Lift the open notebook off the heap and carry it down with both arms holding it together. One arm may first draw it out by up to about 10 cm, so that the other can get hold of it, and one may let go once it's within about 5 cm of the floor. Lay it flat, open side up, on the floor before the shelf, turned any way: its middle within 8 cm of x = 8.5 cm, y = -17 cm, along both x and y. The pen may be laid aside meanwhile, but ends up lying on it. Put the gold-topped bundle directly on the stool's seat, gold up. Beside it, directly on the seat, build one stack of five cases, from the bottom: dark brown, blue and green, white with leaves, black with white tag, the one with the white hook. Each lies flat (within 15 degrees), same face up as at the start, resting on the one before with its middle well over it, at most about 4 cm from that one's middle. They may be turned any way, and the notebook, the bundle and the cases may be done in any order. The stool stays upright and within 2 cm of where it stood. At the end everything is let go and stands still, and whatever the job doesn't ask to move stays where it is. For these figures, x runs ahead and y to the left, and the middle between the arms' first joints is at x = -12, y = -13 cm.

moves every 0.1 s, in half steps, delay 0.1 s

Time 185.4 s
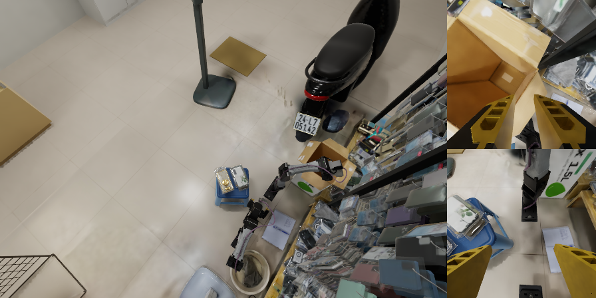C565 R569901324544570556579500438094 L686875369548588495490499401028

R575522444494562505500
R576524448494562505500
R578522451494560505500
R578516454497560502500
R579508456499560498500
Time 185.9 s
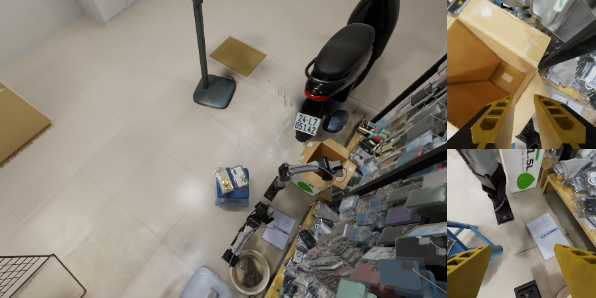C565 R583905314557575533551499414094 L686875369548588495490499401028

R581502462502560496500
R584500465504560495500
R585502464504562495500
R585506464502562493500
R585506464502562493500
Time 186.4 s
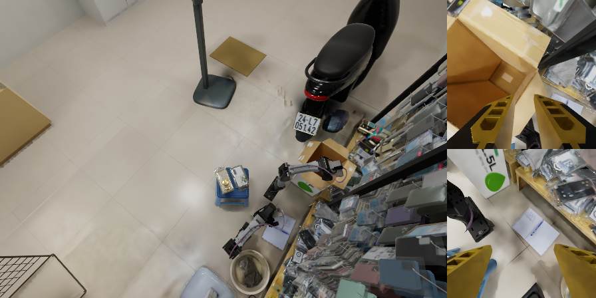C565 R597909307562578510519497402094 L686875369548588495490499401028

R584510465502562493500
R584510465503562490500
R582514466503564490500
R581520464503564490500
R580522463501564492500
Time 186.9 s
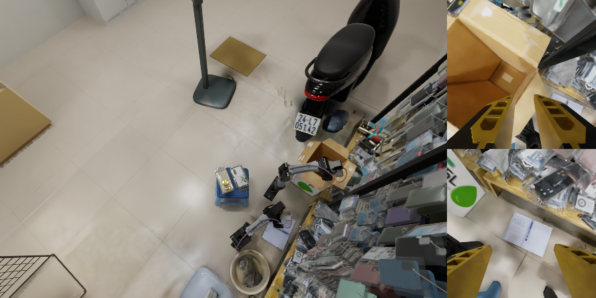C565 R611914302559580487484496401094 L686875369548588495490499401028

R578522461501564492500
R577524462500564493500
R574526462500564493500
R569530458496564495500
R564534455496564498500
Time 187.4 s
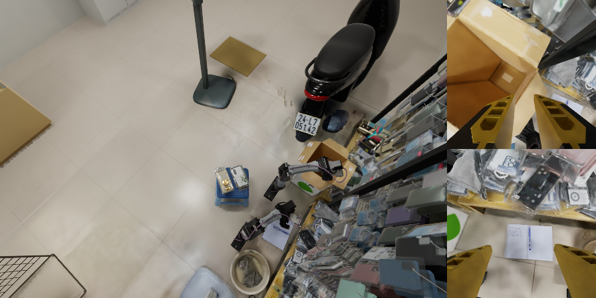C565 R627919298552580469451499413094 L686875369548588495490499401028

R558536451496564501500
R554538452494564502500
R550538450491562504500
R540538450489558506500
R521532454489546506500
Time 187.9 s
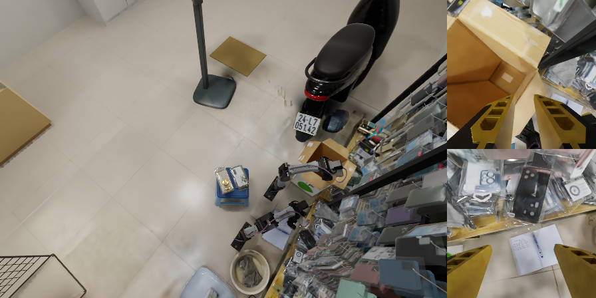C565 R643925293538581456423501436094 L686875369548588495490499401028

R507530450488536507500
R501524452488526507500
R505524454488520507500
R505524456488516507500
R499522466488512507500
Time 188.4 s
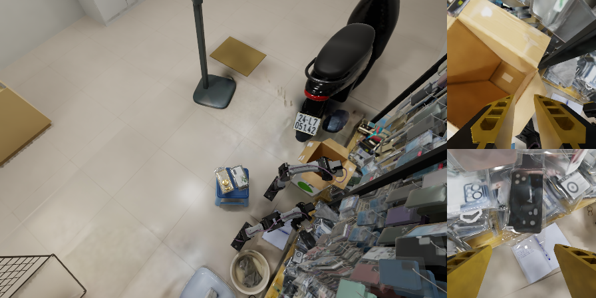C565 R647928288530582451415501448094 L686875369548588495490499401028

R496522468488510507500
R496520468488508507500
R498522467486506505500
R500522463486506505500
R501524464488504507500
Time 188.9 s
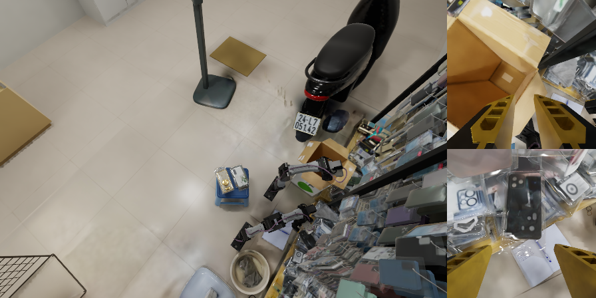C565 R648929286529582450413501451094 L686875369548588495490499401028

R497524470486504508500
R496524475486502508500
R494520482488502507500
R494516482488502507500
R494516482486502505500
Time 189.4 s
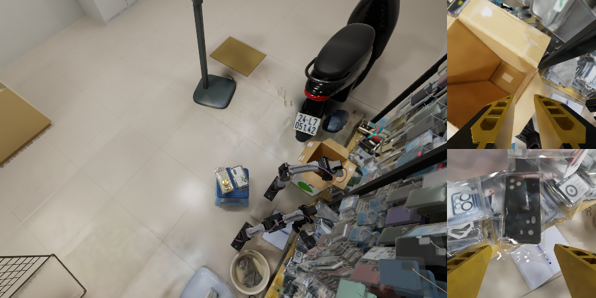C565 R648930284528582450413500452094 L686875369548588495490499401028

R494516482486502505500
R495514484489502506500
R494510489491500504500
R497504492
R496500495
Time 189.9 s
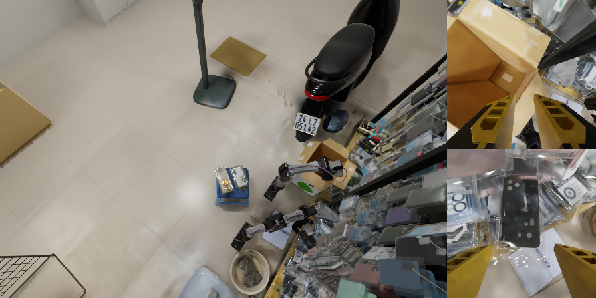C565 R648931282526579445412496452094 L686875369548588495490499401028

R496502498
R496502498
R497502500
R497504500
R496502501
R497502500
R497502500
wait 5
R505508494503502500500
R512514489
R518522484
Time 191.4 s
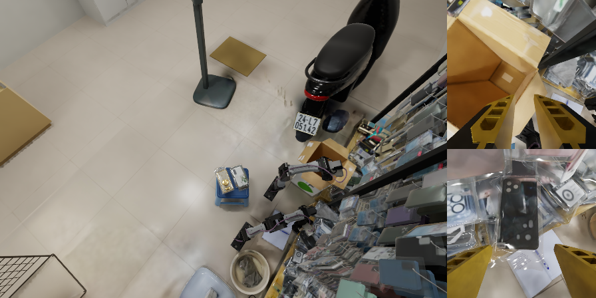C565 R648932281526579444412495453094 L686875369548588495490499401028

R522528486503502500500
R521532494
R518530501
R518524507
R513522508
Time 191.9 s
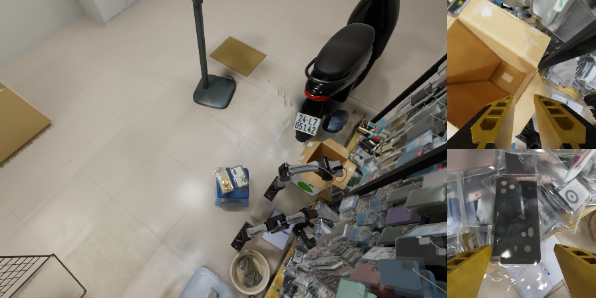C565 R650936277524579443412494454094 L686875369548588495490499401028

R509522506
R505522504
R502520503
R502518506
R504514505
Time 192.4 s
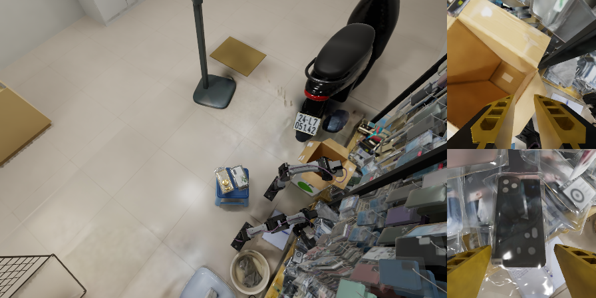C565 R651938277524579443412494454094 L686875369548588495490499401028

R505512506
R503510508503500500491
R502508506503500500491
R501502504502500499482
R501500504502500499482
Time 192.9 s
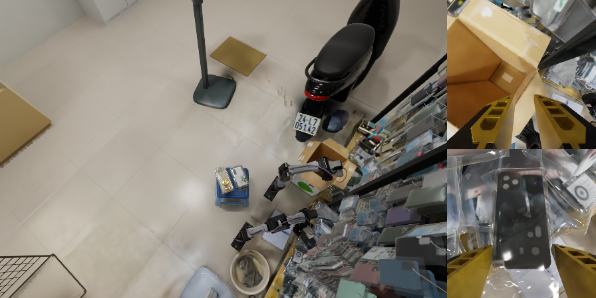C565 R651939278525579444412495453081 L686875369548588495490499401028

R500498503502500499482
R500498503500500500491
R498488504500500500491
R498476504500500500491
R490466517
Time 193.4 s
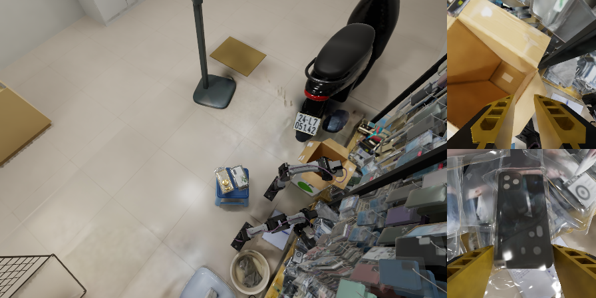C565 R651939278525579444412495453080 L686875369548588495490499401028

R484456532
R478450547
R478446554
R482446546502504493490
R481430542501506492490
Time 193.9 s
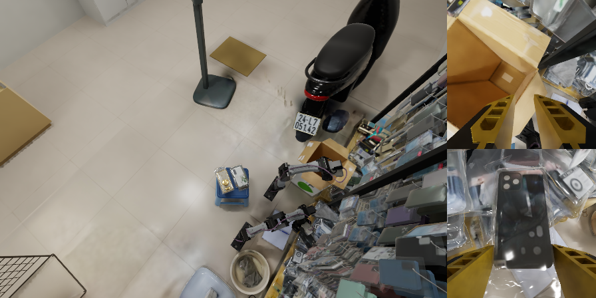C565 R647937286523580445413491452080 L686875369548588495490499401028

R480414540501506492490
R484422529500504490490
R489436516501504492490
R492450499500504493490
R498454497501504492490
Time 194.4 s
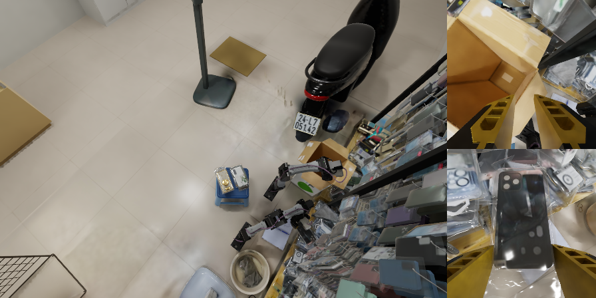C565 R644932292522580444413491452080 L686875369548588495490499401028

R503454498502504489490
R504454499502502489490
R504456499502502489490
R504468499501502492490
R503484498
